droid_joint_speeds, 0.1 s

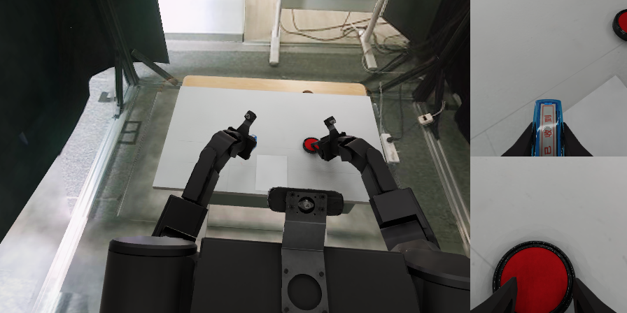R joints -35 19 23 -57 -26 30 34, 601 -175 29, 62 47 -62, 60 -80 -1, 42. L joints 25 -8 -18 85 20 -16 -59, 538 69 93, 61 -42 -67, -57 -82 0, 18. Camera -94 75 886, 58 4 -81, 7 -100 0

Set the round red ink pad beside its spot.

[-0.03, -0.03, 0.00, 0.03, -0.01, 0.03, 0.03, 0.16, 0.00, 0.00, 0.00, 0.00, 0.00, 0.00, 0.00, 1.00]
